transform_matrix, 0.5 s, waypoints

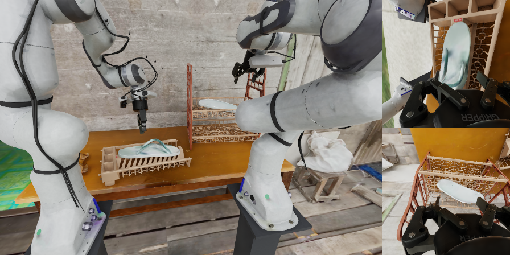R 349 -392 397, 48 -2 -88, 0 100 -2, 88. L 355 119 162, -50 -4 -87, 85 21 -49, 88. Camera -465 33 535, 90 -18 -40, -19 -98 0
right matrix: -0.879 0.004 0.476 0.349 -0.006 1.000 -0.020 -0.392 -0.476 -0.020 -0.879 0.397; gripper: 0.088
left matrix: -0.201 0.845 -0.495 0.355 0.977 0.208 -0.042 0.119 0.067 -0.493 -0.868 0.162; gripper: 0.088

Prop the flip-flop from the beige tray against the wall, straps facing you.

left matrix: -0.192 0.846 -0.497 0.322 0.980 0.195 -0.046 0.116 0.058 -0.495 -0.867 0.093
